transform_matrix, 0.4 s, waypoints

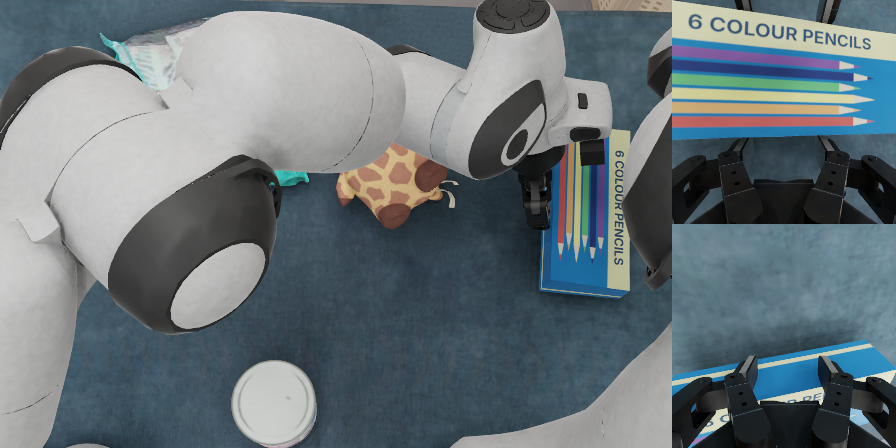R 359 -427 64, -18 34 -92, -97 11 23, 55. L 374 -306 60, -24 -28 -93, -97 10 22, 56. Camera 21 -49 1027, 31 0 -95, 1 -100 0
right matrix: -0.179 -0.967 -0.180 0.359 -0.934 0.110 0.340 -0.427 -0.309 0.229 -0.923 0.064; gripper: 0.055
left matrix: -0.033 -0.970 -0.242 0.374 -0.953 0.103 -0.284 -0.306 0.301 0.222 -0.928 0.060; gripper: 0.056

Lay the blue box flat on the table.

right matrix: -0.190 -0.962 -0.194 0.352 -0.935 0.117 0.334 -0.414 -0.299 0.245 -0.922 0.074
left matrix: -0.034 -0.964 -0.262 0.366 -0.954 0.110 -0.280 -0.307 0.299 0.241 -0.923 0.075
